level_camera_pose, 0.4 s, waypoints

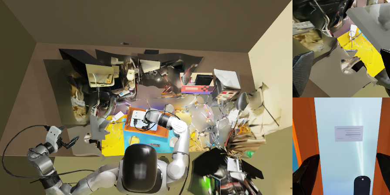R -6 1061 301, -24 97 2, 20 3 98, 74. L -351 852 191, 45 58 68, 85 -5 -53, 82. Camera 1113, 0 92 40, 100 0 0
R498765325476597502520503598074 L412713298545558568585495447082

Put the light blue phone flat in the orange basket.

R498767326475597504519501598060
